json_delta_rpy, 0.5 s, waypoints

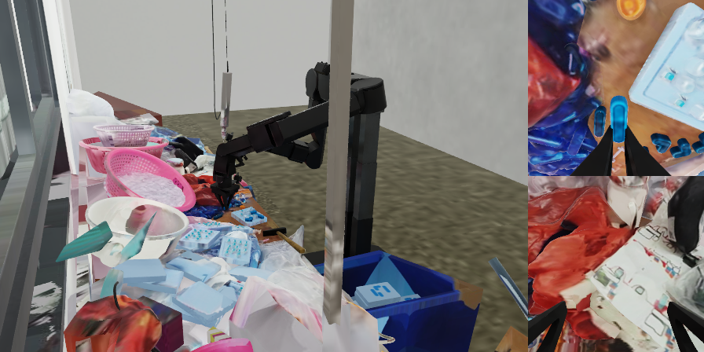R 450 -240 118, 80 -2 -60, -1 -100 3, 99. L 542 79 48, 0 0 -100, -63 78 0, 10. Camera 976 1756 807, -31 -89 -34, -94 33 0

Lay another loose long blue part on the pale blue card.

{"right": {"position": {"x": -0.1, "y": 0.0, "z": -0.2}, "rotation": {"roll": 0.0, "pitch": 0.1, "yaw": 0.0}}, "left": {"position": {"x": -0.5, "y": 3.6, "z": 2.8}, "rotation": {"roll": -0.7, "pitch": 0.3, "yaw": 0.8}, "grip": 0.05}}
